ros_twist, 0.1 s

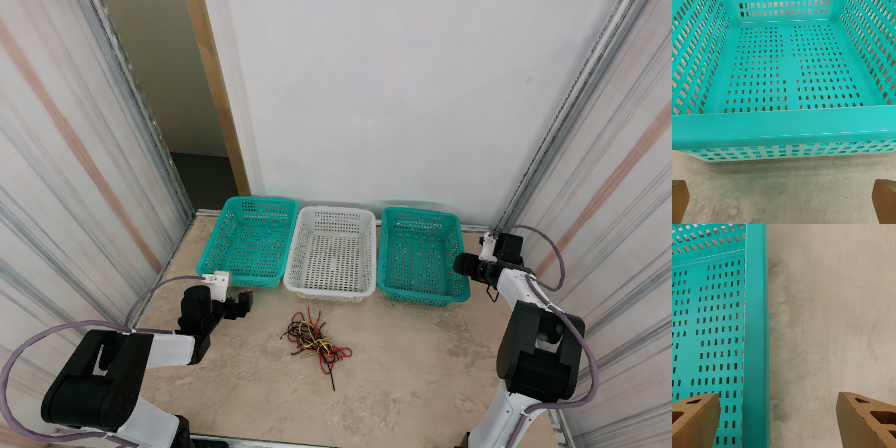R 504 -402 109, 66 8 -74, -13 -97 -22, 58. L 387 296 78, 89 -5 -45, -5 -100 0, 93. Camera -89 -36 880, 69 4 -72, 7 -100 1

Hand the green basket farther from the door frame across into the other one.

right_twist: {linear: {x: 0.020, y: 0.004, z: -0.025}, angular: {x: -0.02, y: -0.02, z: 0.01}}
right_gripper: {position: 0.058}
left_twist: {linear: {x: 0.000, y: 0.000, z: 0.000}, angular: {x: 0.00, y: 0.00, z: 0.00}}
left_gripper: {position: 0.093}
